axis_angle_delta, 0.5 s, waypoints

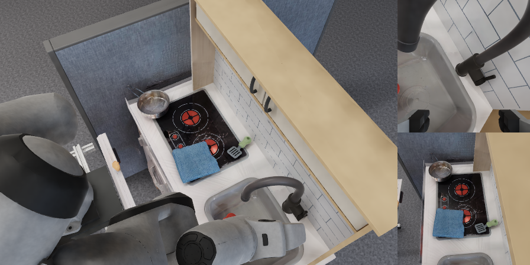R 401 -323 97, 67 1 -74, 64 -50 58, 66. Camera 163 -432 893, 24 44 -86, 88 -47 0

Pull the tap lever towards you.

position: 5.8 -0.4 -1.6; rotation: -0.54 -0.46 0.70 25.2; gripper: 6.7
